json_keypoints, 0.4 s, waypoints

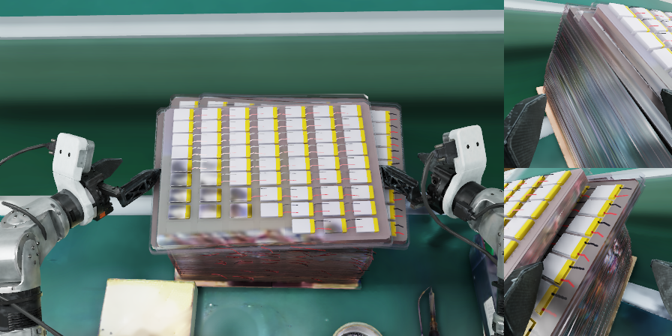R 422 -184 225, 72 57 -38, 44 -81 -38, 81. L 410 201 231, 72 -60 -34, -47 -79 39, 82. Camera 0 1 925, 51 4 -86, 2 -100 -3
{"right": {"points": [335.6, -253.1, 270.7, 400.2, -143.3, 244.1, 444.6, -225.0, 205.3]}, "left": {"points": [323.6, 273.5, 272.7, 386.2, 161.2, 251.4, 434.3, 241.6, 211.6]}}

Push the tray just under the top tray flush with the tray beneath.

{"right": {"points": [337.4, -232.0, 275.2, 392.3, -115.0, 257.1, 444.6, -191.0, 213.2]}, "left": {"points": [326.0, 260.9, 269.9, 376.3, 141.4, 256.3, 432.8, 213.9, 211.6]}}
